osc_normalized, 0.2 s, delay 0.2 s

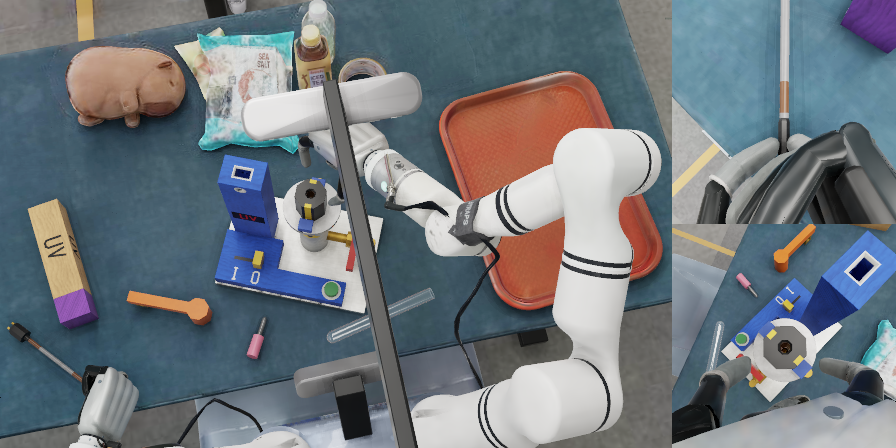R 397 -33 262, -15 43 -89, 94 35 0, 62, tips 0 85 135, -12 139 153, -14 79 83, -30 81 74, -49 81 77. L 210 395 26, 38 34 -86, 68 -74 0, 6, tips 2 96 114, 26 107 140, 27 71 84, 38 79 72, 51 86 60. Camera -53 46 1417, 31 -7 -95, -22 -98 0

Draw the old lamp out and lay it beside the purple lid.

[0.000, 0.000, 0.000, 0.000, 0.000, 0.000, -0.35, 0.000, 0.000, 0.000, 0.000, 0.000, 0.000, 0.000, 0.000, 0.000, 0.000, 0.000, 0.000, 0.000, 0.000, 0.000, -0.002, -0.001, -0.032, 0.000, 0.000, 0.000, 1.00, 0.000, 0.000, 0.000, 0.000, 0.000, 0.000, 0.000, 0.000, 0.000, 0.000, 0.000, 0.000, 0.000, 0.000, 0.000]
